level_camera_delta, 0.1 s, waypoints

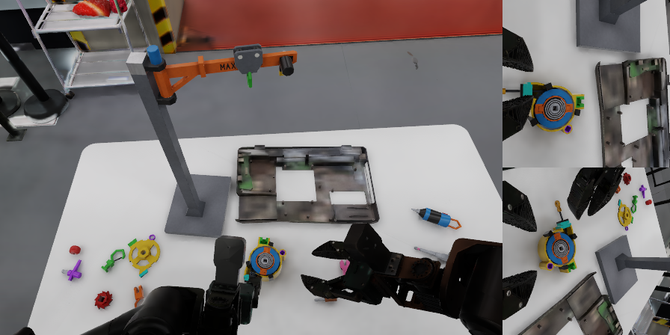R 85 720 241, -64 67 37, 51 1 86, 51. L -59 757 234, 8 81 58, 99 0 -13, 31. Camera 845, -4 82 56, 100 5 0

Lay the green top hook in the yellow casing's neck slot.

R500500500500500500499 L440499511492508504501
